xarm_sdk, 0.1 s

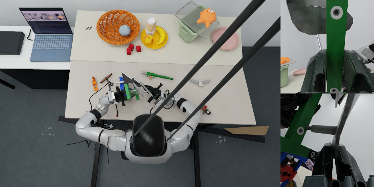R 278 13 191, 28 80 54, 52 -60 61, 4. L 233 73 228, 13 -88 46, -96 -23 -17, 20. Camera -37 39 1046, 31 0 -95, 1 -100 1
right.set_servo_cartesian([278.2, 13.3, 191.3, 48.9, -35.5, -172.7])
right.set_gripper_position(43)
left.set_servo_cartesian([233.2, 73.5, 228.4, -20.5, -60.4, 121.8])
left.set_gripper_position(208)

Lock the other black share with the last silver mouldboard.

right.set_servo_cartesian([279.4, 15.7, 195.2, 53.3, -38.7, -179.5])
right.set_gripper_position(0)
left.set_servo_cartesian([233.3, 75.5, 234.9, -15.6, -57.7, 115.5])
left.set_gripper_position(0)
